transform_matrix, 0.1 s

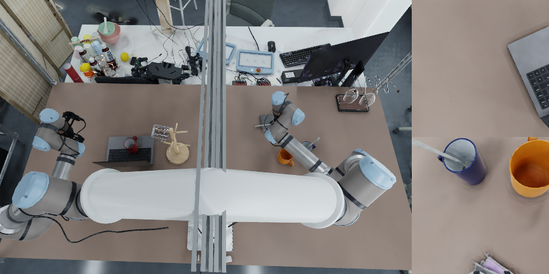R 595 -430 169, 2 -28 -96, -54 81 -24, 30. L 437 788 237, 4 6 -100, -33 -94 -7, 88. Camera -171 -4 1634, 41 2 -91, 2 -100 -1
right matrix: -0.843 -0.537 0.016 0.595 -0.520 0.808 -0.277 -0.430 0.136 -0.242 -0.961 0.169; gripper: 0.030
left matrix: 0.942 -0.332 0.044 0.437 -0.335 -0.940 0.060 0.788 0.022 -0.071 -0.997 0.237; gripper: 0.088

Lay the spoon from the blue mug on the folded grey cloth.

right matrix: -0.992 -0.122 0.029 0.564 -0.126 0.961 -0.247 -0.489 0.002 -0.249 -0.969 0.187; gripper: 0.033
